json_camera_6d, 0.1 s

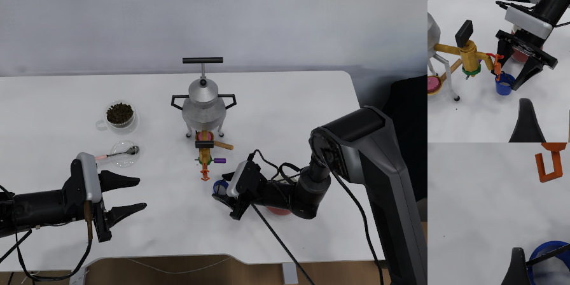R 22 112 828, -77 -3 64, 41 -79 45, 51. L -146 99 620, 85 -6 52, 34 82 -46, 43. Camera 850, 1 -49 -87
{"right": {"position": [0.022, 0.112, 0.828], "rotation": [-0.491, -0.609, -0.623, 0.407, -0.792, 0.454], "gripper": 0.051}, "left": {"position": [-0.146, 0.099, 0.620], "rotation": [0.400, -0.571, -0.716, 0.341, 0.819, -0.462], "gripper": 0.043}}

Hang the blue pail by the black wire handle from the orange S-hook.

{"right": {"position": [0.014, 0.112, 0.827], "rotation": [-0.490, -0.610, -0.623, 0.409, -0.792, 0.454], "gripper": 0.011}, "left": {"position": [-0.146, 0.099, 0.620], "rotation": [0.401, -0.572, -0.715, 0.343, 0.818, -0.462], "gripper": 0.043}}
